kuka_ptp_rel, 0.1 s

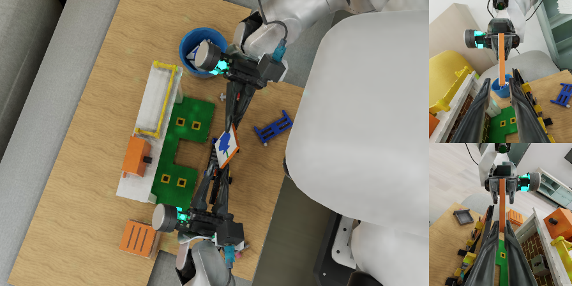R joints -56 -50 72 -2 12 30 -39, 232 -39 213, -10 99 -10, 87 13 48, 6. L joints -38 46 -58 -4 -8 -21 -40, 226 38 205, 10 -99 10, -87 -13 -48, 21. Camera 202 130 955, 6 -17 -98, -94 -34 0

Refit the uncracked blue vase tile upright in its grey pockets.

R: PTP_REL {A1 0.00, A2 0.10, A3 0.03, A4 0.21, A5 0.05, A6 0.06, A7 -0.04}
R: GRIP(0.0)
L: PTP_REL {A1 -0.07, A2 -0.22, A3 -0.03, A4 0.12, A5 0.04, A6 0.00, A7 0.05}
L: GRIP(22.5)
